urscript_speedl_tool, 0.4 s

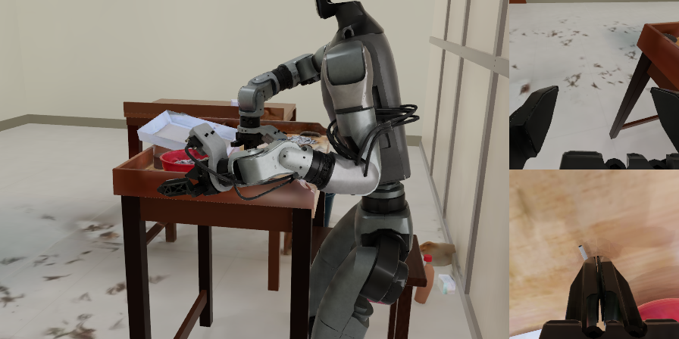R -7 349 1250, 1 100 0, -48 1 -88, 0. L -138 283 917, -84 30 46, 47 -4 88, 82. Camera 367, 0 27 96, 100 -1 0

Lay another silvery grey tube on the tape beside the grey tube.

speedl(in_tool([-0.021, 0.000, -0.035, -0.01, -0.01, 0.01]), a=5) # right
rq_move(161) # right
speedl(in_tool([0.000, 0.000, 0.000, 0.00, 0.00, 0.00]), a=5) # left
rq_move(0) # left
